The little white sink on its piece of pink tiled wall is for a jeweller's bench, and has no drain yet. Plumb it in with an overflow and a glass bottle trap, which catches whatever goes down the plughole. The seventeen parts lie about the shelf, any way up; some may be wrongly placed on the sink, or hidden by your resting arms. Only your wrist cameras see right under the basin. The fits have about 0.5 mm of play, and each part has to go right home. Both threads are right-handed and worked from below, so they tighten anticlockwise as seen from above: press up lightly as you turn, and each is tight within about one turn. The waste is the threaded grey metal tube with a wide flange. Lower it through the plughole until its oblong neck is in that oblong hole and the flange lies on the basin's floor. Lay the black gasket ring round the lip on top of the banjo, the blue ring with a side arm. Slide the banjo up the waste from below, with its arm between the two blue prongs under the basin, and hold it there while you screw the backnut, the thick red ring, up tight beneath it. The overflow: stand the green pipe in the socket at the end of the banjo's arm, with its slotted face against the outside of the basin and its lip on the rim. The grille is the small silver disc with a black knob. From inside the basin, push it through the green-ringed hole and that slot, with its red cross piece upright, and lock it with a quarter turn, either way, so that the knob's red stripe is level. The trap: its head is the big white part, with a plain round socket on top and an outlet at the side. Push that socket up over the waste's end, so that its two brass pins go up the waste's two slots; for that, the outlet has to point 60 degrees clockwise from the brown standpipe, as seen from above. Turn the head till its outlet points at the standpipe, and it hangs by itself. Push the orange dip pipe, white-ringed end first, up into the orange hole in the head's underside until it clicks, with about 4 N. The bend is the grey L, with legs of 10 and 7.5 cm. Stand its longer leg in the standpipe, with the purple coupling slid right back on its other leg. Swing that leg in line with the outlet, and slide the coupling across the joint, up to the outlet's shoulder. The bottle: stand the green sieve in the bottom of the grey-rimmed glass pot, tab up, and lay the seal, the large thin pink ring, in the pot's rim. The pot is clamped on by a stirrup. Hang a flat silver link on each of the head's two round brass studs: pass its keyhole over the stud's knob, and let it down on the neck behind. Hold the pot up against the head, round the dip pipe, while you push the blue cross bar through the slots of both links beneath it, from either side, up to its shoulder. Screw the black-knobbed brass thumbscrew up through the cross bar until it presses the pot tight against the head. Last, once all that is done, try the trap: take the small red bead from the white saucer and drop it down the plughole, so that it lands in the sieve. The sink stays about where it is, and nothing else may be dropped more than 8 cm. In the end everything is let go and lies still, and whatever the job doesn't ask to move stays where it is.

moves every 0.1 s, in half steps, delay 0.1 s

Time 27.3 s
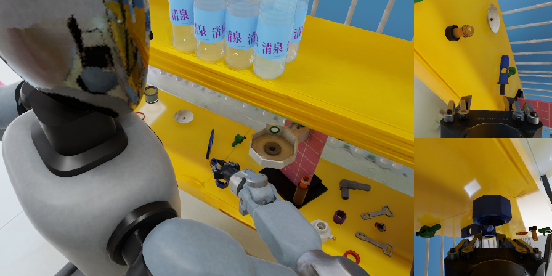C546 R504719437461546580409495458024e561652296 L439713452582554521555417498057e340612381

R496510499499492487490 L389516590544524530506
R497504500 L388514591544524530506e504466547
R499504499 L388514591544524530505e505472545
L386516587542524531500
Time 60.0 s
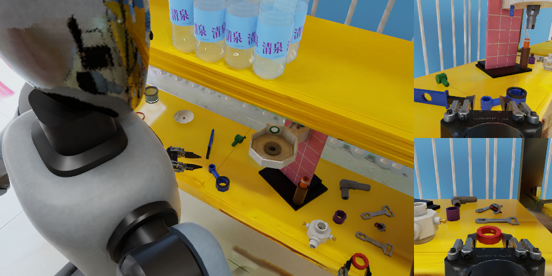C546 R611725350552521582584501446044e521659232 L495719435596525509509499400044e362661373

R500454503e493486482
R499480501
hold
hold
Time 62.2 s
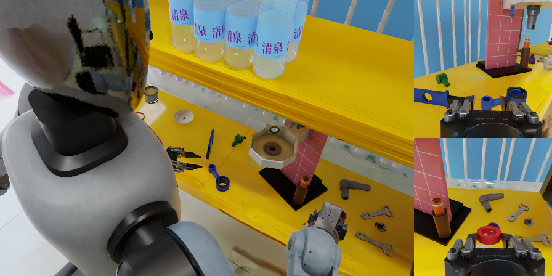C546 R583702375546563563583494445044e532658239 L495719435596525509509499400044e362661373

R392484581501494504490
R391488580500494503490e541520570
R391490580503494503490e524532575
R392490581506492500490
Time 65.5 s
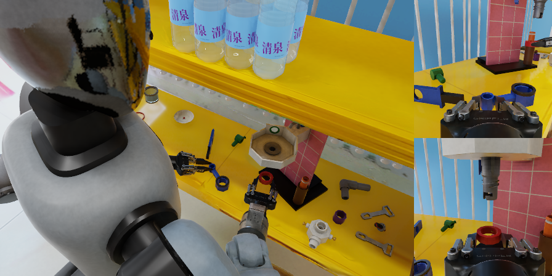C546 R547706409530522593595500469044e538664253 L505726436597525508509498400025e370669376

L501502496500500500491
L501502496500500500491
L501484496
L500466497
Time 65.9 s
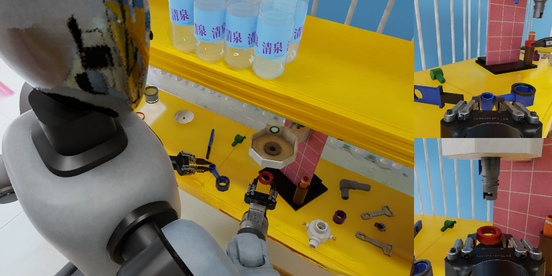C546 R547706409530522593595500469044e538664253 L505726435596525508509498400025e369668376

L501442501
L500430506
L503452503
L501480501
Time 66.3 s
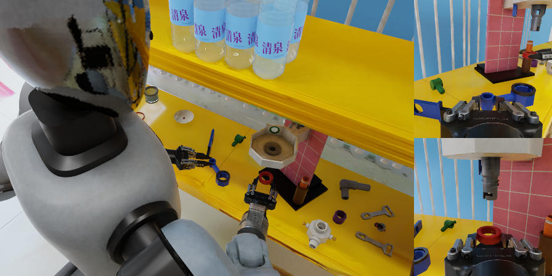C546 R547706409530522593595500469044e538664253 L505716435597525508509498400025e367666376

L500496503
L500496503
L500496503
L500496503
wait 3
L506476506
L511452511503502503490
L520424523507504504490
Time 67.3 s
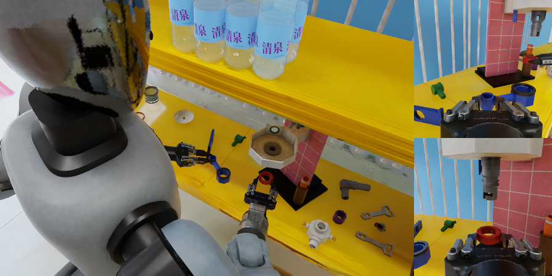C546 R547706409530522593595500469044e538664253 L506711437596526508509499400025e366665378

L524408530508504503490
L535398541510506504490
L541396550510510507490
L556426551508522509490
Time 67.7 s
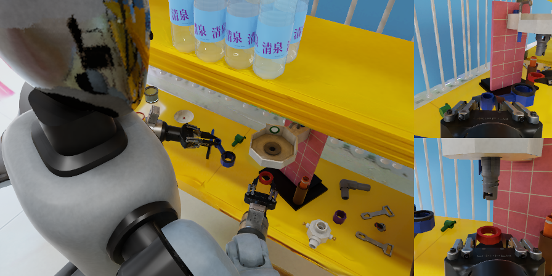C546 R547706409530522593595500469044e538664253 L512694445595531505504504400025e368663391

L569462550506532509490
L583514522500540506490
L592544491496544501490
L591544458493542499490
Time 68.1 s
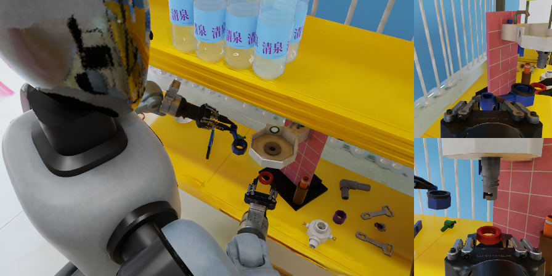C546 R547706409530522593595500469044e538664253 L528692446592534478475504403025e381664413

L585528447493536496490
L577508441494528494490
L565498447493522496490
L554488452496518496490
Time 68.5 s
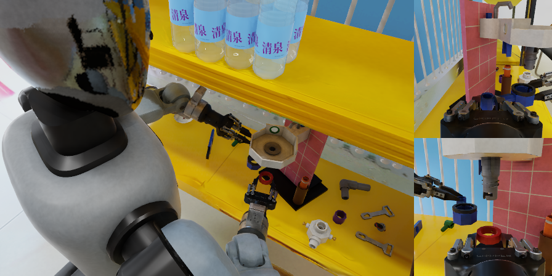C546 R547706409530522593595500469044e538664253 L543695435585529457455501411025e399669422

L550486457496516496490
L538486462497514497490e550514499
L531488469497510497490
L518492485
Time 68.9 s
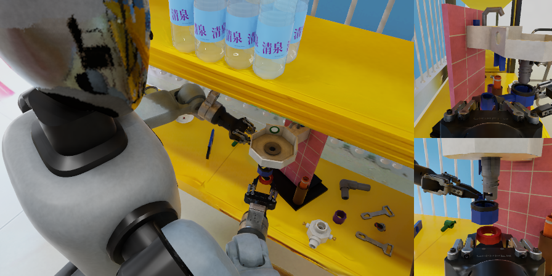C546 R547706409530522593595500469044e538664253 L551692427582526448446501416025e409671423

L506498494
L501502499
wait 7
L500498500
L500494500
L500490500
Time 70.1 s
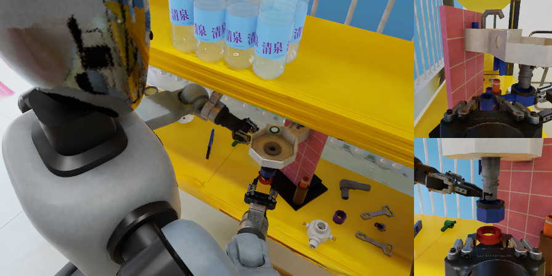C546 R547706409530522593595500469044e538664253 L552692427581526448446500416025e411672423

L500486500
L499484501
L499482504
L500478503
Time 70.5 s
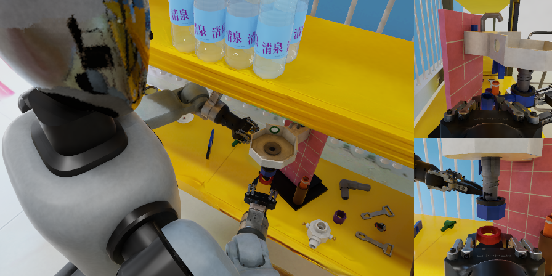C546 R547706409530522593595500469044e538664253 L552689426581526448446500416025e410672424

L500476503
R499494499500504500490 L500474503
R499490499500506500490 L499474504
R496488501500506500490 L500476503
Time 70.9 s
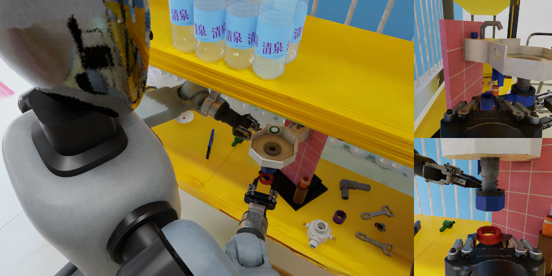C546 R547705408532522592594500467044e538665253 L552685426581526447446500416025e410671424

R501488501501508499490 L500480503
R500488500501508499490 L500482503
R500490500500508500490 L500482503
R500488500500508500490 L500482503
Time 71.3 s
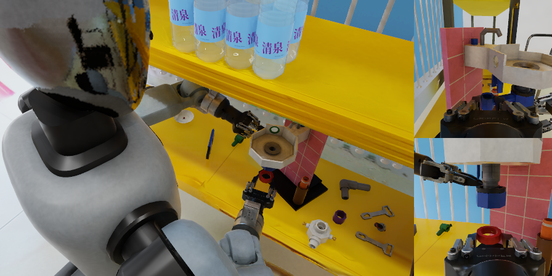C546 R547703408538521590592500462044e536666254 L552683426581526447446500416025e410671425

R499486501500506500490 L500484503
R500488500500506500490 L500486503
R500488500500508500490 L500486503
R500488500500508500490 L500486503
